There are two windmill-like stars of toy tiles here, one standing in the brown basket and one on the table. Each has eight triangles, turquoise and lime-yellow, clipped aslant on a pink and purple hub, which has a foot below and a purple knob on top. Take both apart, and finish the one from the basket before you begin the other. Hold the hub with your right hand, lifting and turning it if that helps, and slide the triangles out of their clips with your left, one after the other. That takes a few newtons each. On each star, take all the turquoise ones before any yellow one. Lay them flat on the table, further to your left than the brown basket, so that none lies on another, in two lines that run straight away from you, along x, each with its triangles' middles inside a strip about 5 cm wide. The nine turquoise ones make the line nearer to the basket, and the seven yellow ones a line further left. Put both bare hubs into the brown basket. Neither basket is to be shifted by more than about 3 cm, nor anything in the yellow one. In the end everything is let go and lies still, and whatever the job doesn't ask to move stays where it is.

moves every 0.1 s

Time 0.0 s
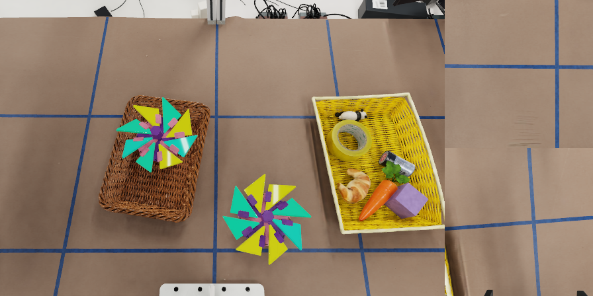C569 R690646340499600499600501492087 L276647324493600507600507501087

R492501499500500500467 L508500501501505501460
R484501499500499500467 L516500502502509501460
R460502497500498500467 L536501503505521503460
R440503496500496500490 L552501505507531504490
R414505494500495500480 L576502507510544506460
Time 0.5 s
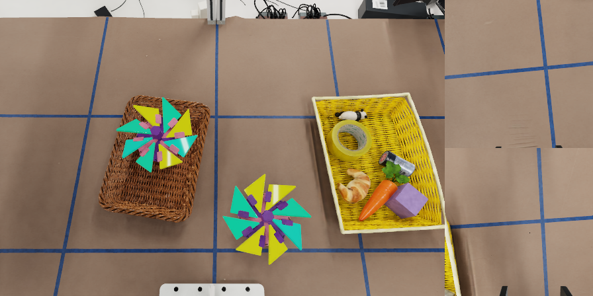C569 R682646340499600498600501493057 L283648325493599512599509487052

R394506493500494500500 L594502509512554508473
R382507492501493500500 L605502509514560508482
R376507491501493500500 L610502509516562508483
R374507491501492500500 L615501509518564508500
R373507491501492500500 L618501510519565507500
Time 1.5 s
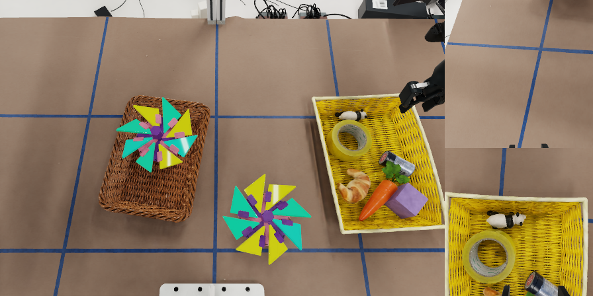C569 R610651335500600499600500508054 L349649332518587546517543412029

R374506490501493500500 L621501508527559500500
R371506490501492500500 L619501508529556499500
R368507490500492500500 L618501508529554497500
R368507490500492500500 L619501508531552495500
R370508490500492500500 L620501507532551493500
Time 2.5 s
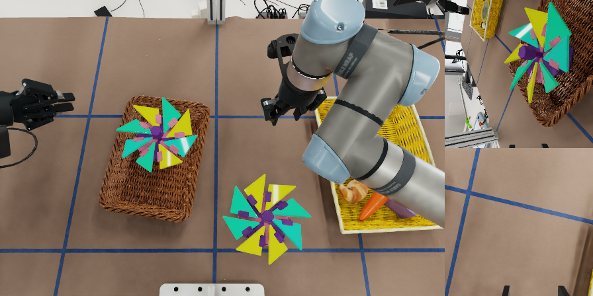C569 R534656330500600499597500524054 L413650337573553543456584469029

R374506490501493500500 L527500500508510497500
R374506490501492500500 L515500500504505499500
R374506490500492500500 L508500500502503499500
R371506490500492500500 L504500500
R368506489500492500500 L502500500
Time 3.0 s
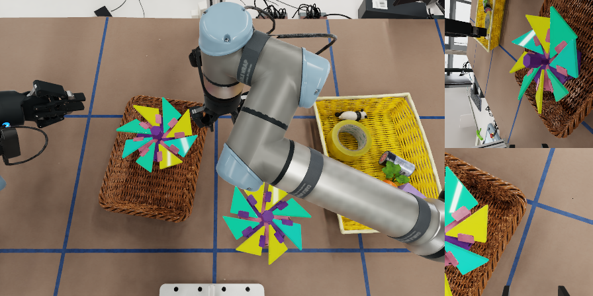C569 R496658327501600500595500531054 L418650337576550541456587476029

R375506490500493500500
R383505490500493500500
R406504492500495501500
R427502493500496501500
R452501495
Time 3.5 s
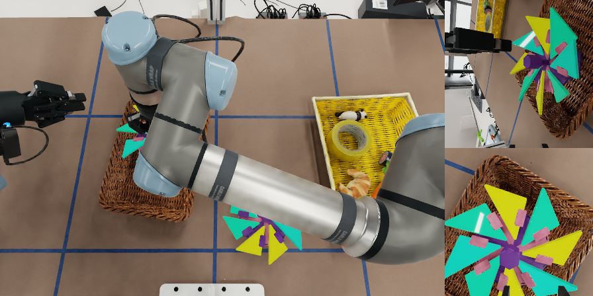C569 R465660325500600500593500537054 L418650337577550540456587477029

R471500497
R483499498
R491499499
R495499499
R497499499
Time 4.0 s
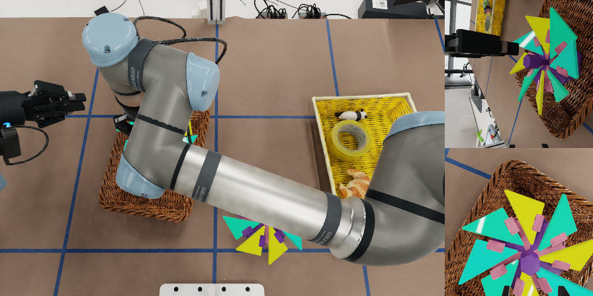C569 R459660324500600500592500538054 L418650337577550541456587477029

hold
hold
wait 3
R500504503
R499508505
R497517510500501499500
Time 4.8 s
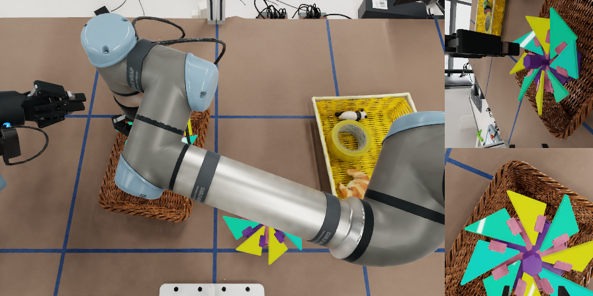C569 R459661324500600500592500538054 L418650337577550541456587477029

R495526515
R494530515
R495533515500502500500
R497532511
R498530507
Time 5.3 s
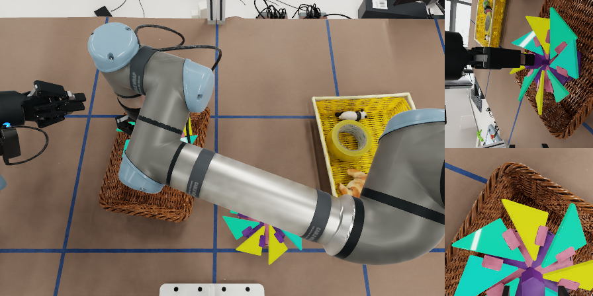C569 R458669328500600500593500537054 L418650337577550541456587477029

R499525504
R499520501
R499513501
R499508500
R499505500
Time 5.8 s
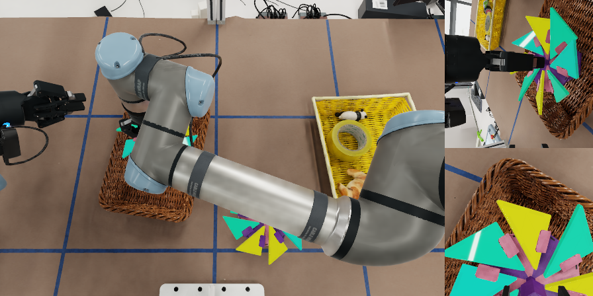C569 R457675329500600500593500536054 L418650337577550541456587477029

R499502500
hold
hold
hold
R500500500500500500460
R500501500500500500460
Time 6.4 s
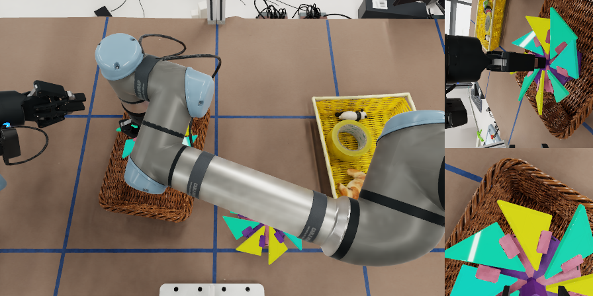C569 R457675329500600500593500536054 L418650337577550541456587477029

R500501499500500500460
hold
R500501499500500500460
R501501499500500500472
R501500499500500500473
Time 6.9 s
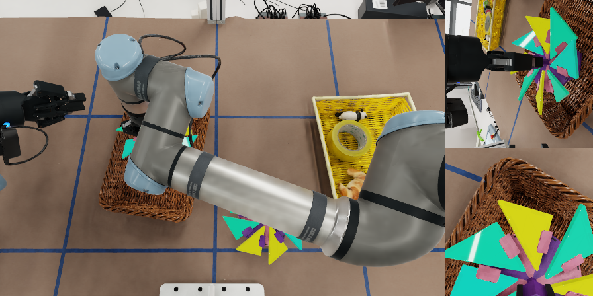C569 R457675329500600500593500536027 L418650337577550541456587477029

R501500499500500500473
R501494499500502500490
R502489500500504500490
R501483502500515500490
R501479505500525500490
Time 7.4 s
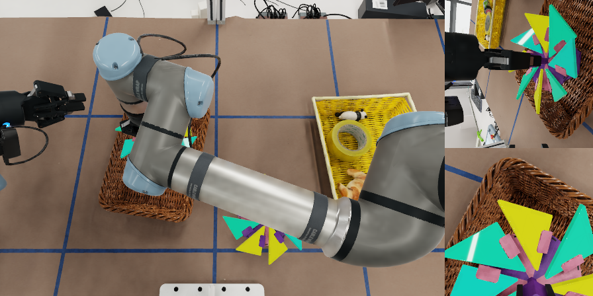C569 R457674328500600499595500532027 L418650337577550541456587477029

R502480509500543500490
R502482512501556500490
R501484514501567500490
R500486515501574500490
R500488515500580500490 L501501501
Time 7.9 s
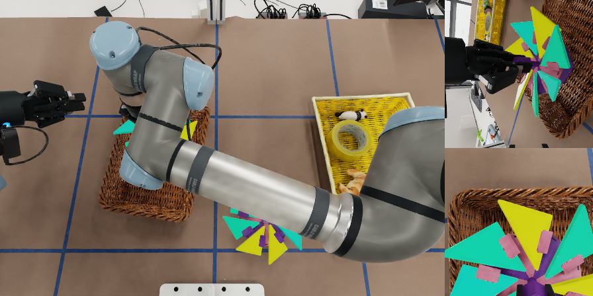C569 R458669330500600500597500475027 L418650337577550541456587477029

R501489516500584500490 L502502501
R501490516500585500490 L509508506
R501490516500584500490 L515514510500500498500
R501491515500579500490 L524522516
R501492514500573500490 L530528520500500496500
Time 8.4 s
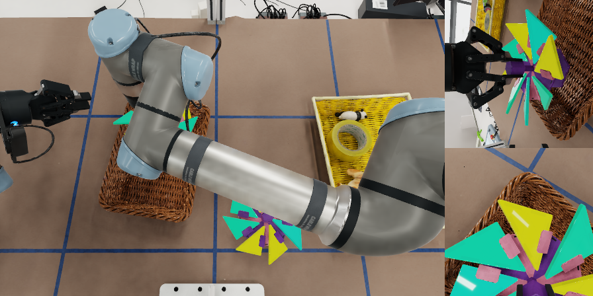C569 R458667334500600500544499410027 L421653340577549541457587477029

R501493512500559500490 L529527519500500496500
R500494510500546500490 L526524517500500496500
R500495508500530500490 L518517511
R500496506500518500490 L512510506
R500496505501510500490 L507506503
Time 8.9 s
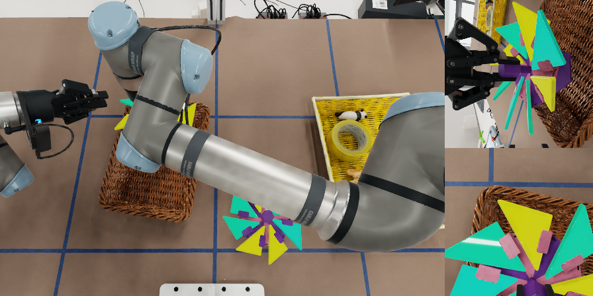C569 R458666336500600499500499400027 L427659344578547541459588477029

R500496504501505500490 L504503501
R499497504 L503502500
R499497503 L502501499
R499497502 L502501499
R500498501
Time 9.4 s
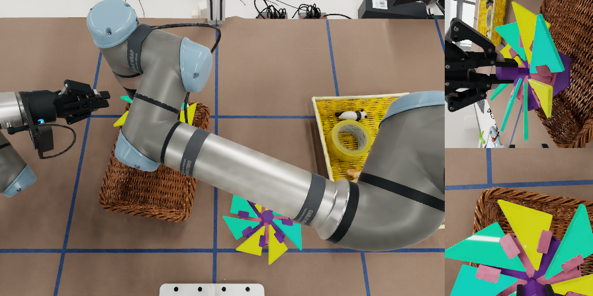C569 R458665337500600500496500400027 L428660345579546541460589477029

hold
hold
hold
hold
L504501501500500501500
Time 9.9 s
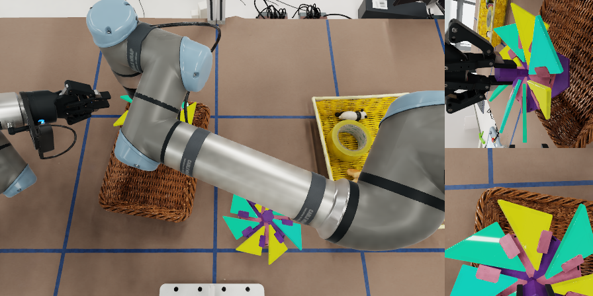C569 R458665337500600500497500400027 L428660344579546541460589477029

L509503502499499502500
L518508504
L527511507
R500502500 L531515510
R501502500 L532518513500500502500
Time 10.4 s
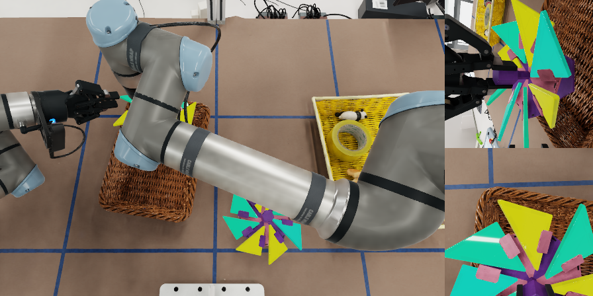C569 R458665337500600500497500400027 L434662346578548541459588476029

R501502500 L528517513
L523514511
L516510508
L510506505
L505504503
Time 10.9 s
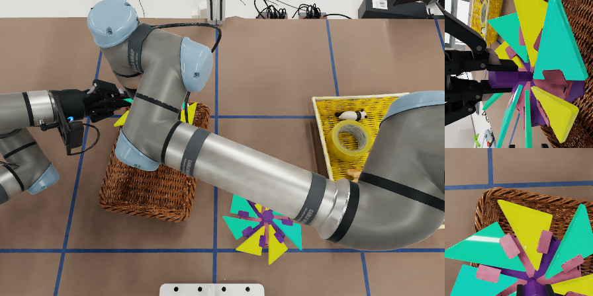C569 R458665337500600500497500400027 L440666349577549541458587476029

L502502502
hold
hold
hold
hold
L500500500500500500470
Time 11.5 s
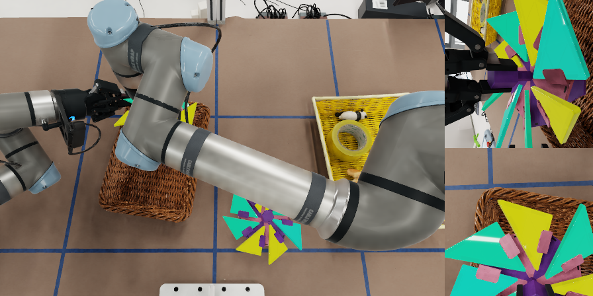C569 R458665337500600500497500400027 L441666349577549541458587476029

L500500500500500500470
L500500500500500500470
hold
L500500500500500500485
L499499499500500500495
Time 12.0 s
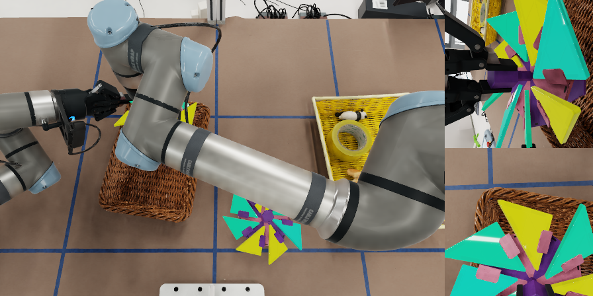C569 R458665337500600500497500400027 L441666349577549541458587476004

L496497498500500500495
L492495496500500500495
L478487493
L464480492
L449476498500497500495
L439474505500495500495
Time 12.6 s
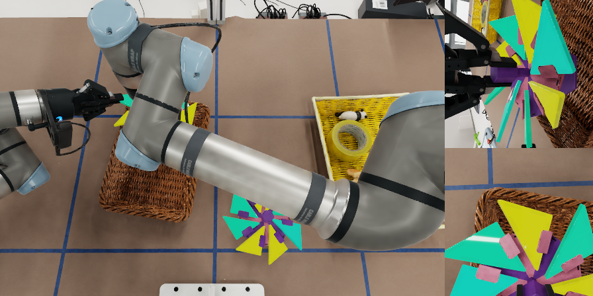C569 R458665337500600500497500400027 L433663348577549541458587476004

L436483530498487501495
L436493553497480503495
L438506577496473504495
L440517594495467505495
L444527599495466505495
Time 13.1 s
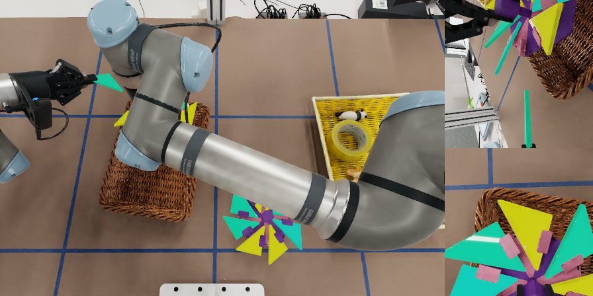C569 R458665337500600500497500400027 L415662364565553555461585464004

L448534599495466505495
L450544598495466505495
L451552598495466505495
L455555592496468505495
L458556587496470504495
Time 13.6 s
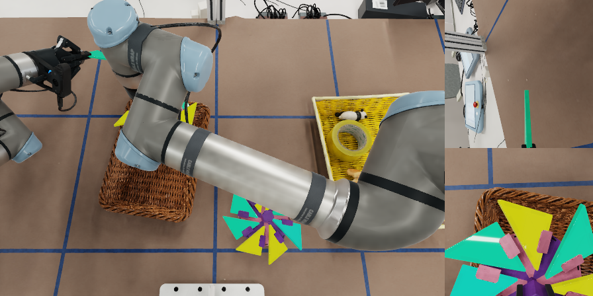C569 R458665337500600500497500400027 L401676393540559570472581448004

L466551570497476503495
L474547556498482502495
L484540538499488501495
L491535525499493501495
L497528515500496500495
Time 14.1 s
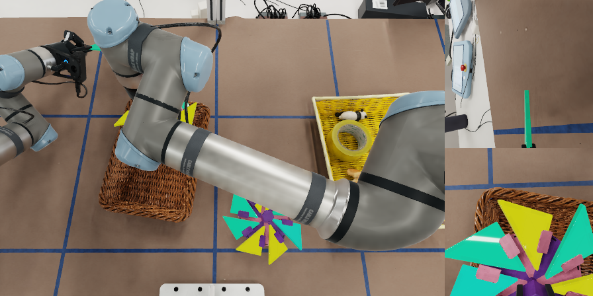C569 R458665337500600500497500400027 L393690409525562575480579442004

L500523508
L501515504
L501509502
L502505501
L502502500
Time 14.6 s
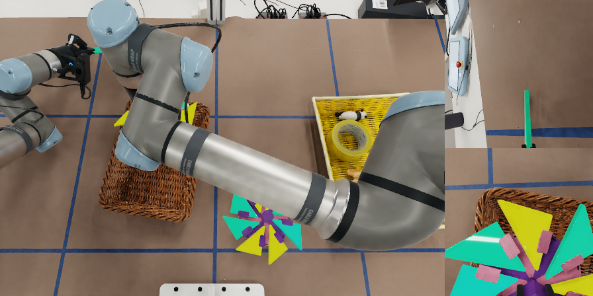C569 R458665337500600500497500400027 L393695411524561575481579442004

hold
hold
hold
hold
R499500500500494500490 L500500500500500500525
R499500500500488500490 L500499500500500500525
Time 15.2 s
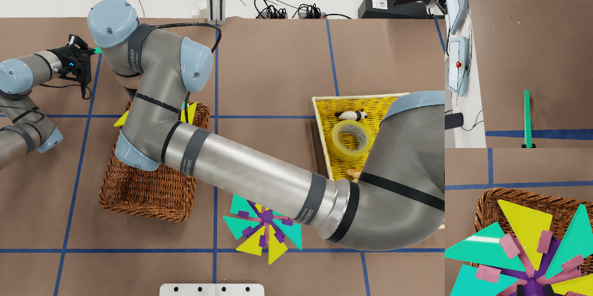C569 R458665337500600500498500400027 L393695411524561575481579441004

R499500500500473500490 L498495495500500500525
R500500500500460500490 L497491490500500500525
R500500500500448500490 L492484478500501501512
R500500500500439500490 L490478469
R501500500499445500490 L500470454501507500500
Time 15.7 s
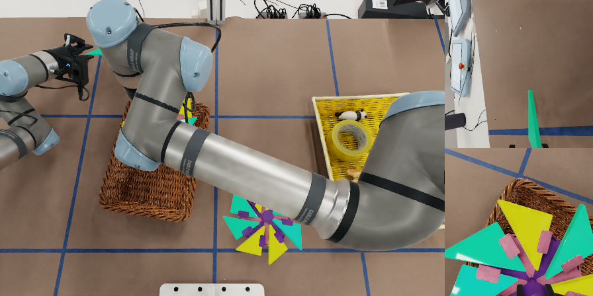C569 R458665337500600500533500406027 L393692408525561575481579442029

R502502500499454500490 L510464441501512499500
R502502500499469500490 L526459426503520498500
R502502500500481500490 L539456415504527497500
R503502501500490499490 L550452405505532496500
R503502501500496499490 L557450399506536496500
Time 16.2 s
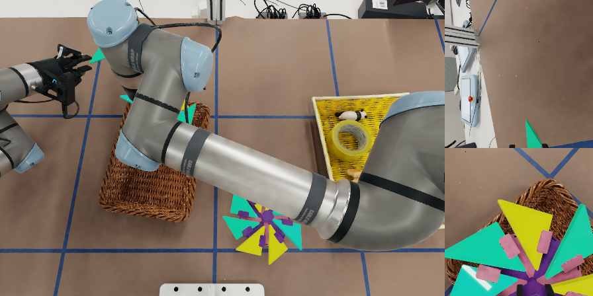C569 R458665337500600500567500425027 L402679385542558570472582450029

R502501501 L560449397506537496500
R502501501 L560449397506537496500
L560452401506536496500
L560455405506535496500
L560471428505529496500
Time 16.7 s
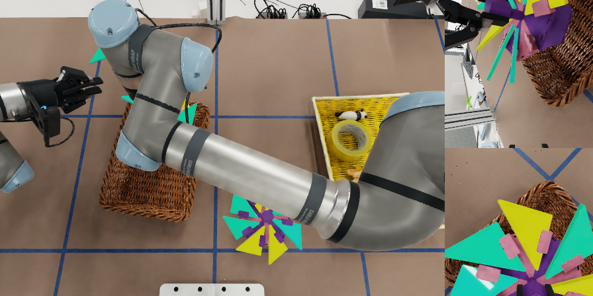C569 R458666337501600500567499426027 L421664356568551552460586468029

L561486449504523497500
L557503476503515498500
L554514496502509499500
L542517506501505500500
L531516509
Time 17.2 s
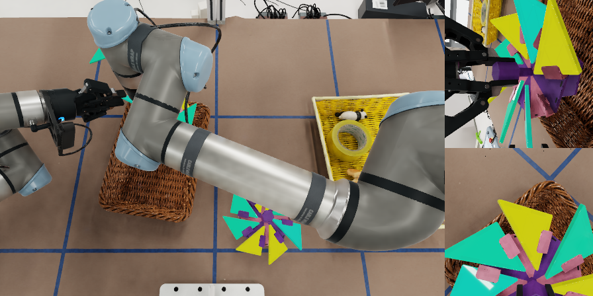C569 R458665337501600500567499426027 L436663348577548542457587477029

L519511508
L511508505
L505505503
L502503502
L500502501
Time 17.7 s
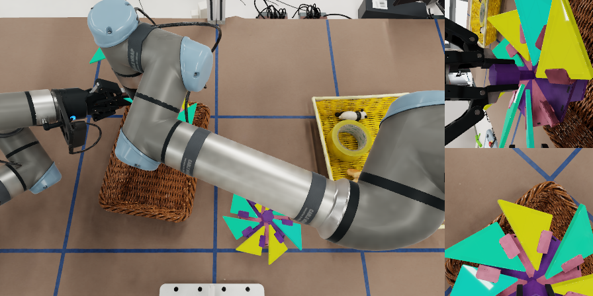C569 R458665337501600500567499426027 L441666350577549541457587478029

hold
hold
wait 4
L500500500500500500470
L500500500500500500470
L500501500500500500470
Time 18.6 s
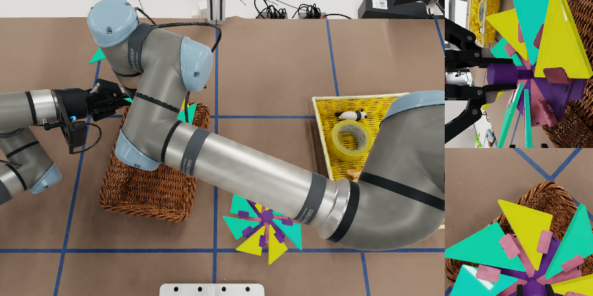C569 R458665337501600500567499426027 L441666350577549541457587478029

L500501500
L499501499500500500486
L499501499500500500495
L494498497500500500495
L490495495500500500495
L475486491
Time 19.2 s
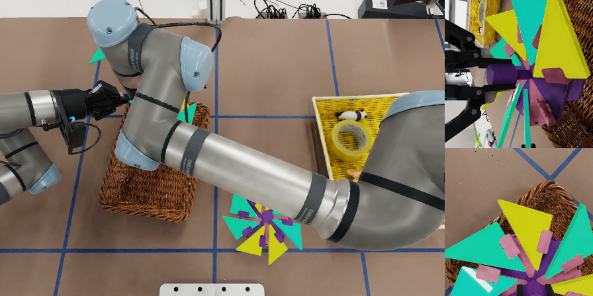C569 R458665337501600500567499426027 L440666349577549541457587478004

L461478487
L446469485
L435463483
L427467494499496500495
L423472504499493501495
